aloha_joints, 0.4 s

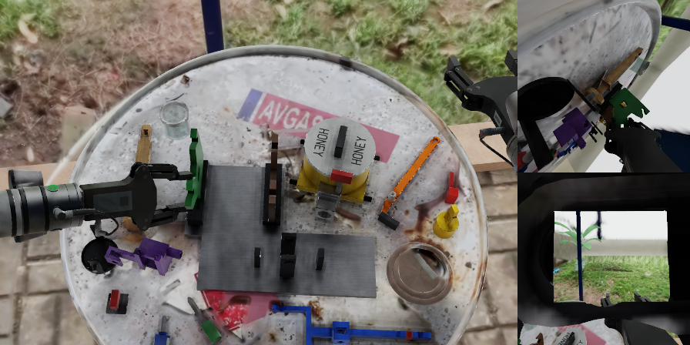R joints 24 122 -66 -122 -158 -68 170, 525 -222 254, 96 16 -25, 17 -99 2, 66. L joints -28 -102 58 50 93 91 -222, 426 154 87, 35 -87 -35, 70 0 71, 38. Camera 12 29 846, 51 2 -86, 4 -100 0
[-0.491, -1.778, 1.011, 0.874, 1.620, 1.582, -3.871, 0.58, 0.426, 2.131, -1.146, -2.133, -2.752, -1.189, 2.970, 1.00]

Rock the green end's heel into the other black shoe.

[-0.475, -1.780, 1.021, 0.918, 1.630, 1.587, -3.919, 0.00, 0.426, 2.131, -1.146, -2.133, -2.752, -1.189, 2.970, 1.00]
